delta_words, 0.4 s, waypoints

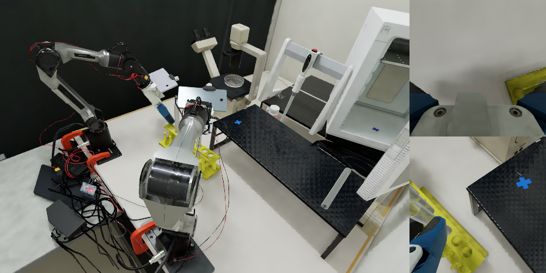R 21 598 699, 2 73 68, 100 -1 -3, 17. L -121 691 906, 50 85 18, 46 -8 -88, 142. Camera 761, 5 67 74, 100 -7 0

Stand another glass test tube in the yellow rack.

R right 2 down 5 tipaway 0 close 17 L left 8 down 7 near 2 cw 1 tipleft 2
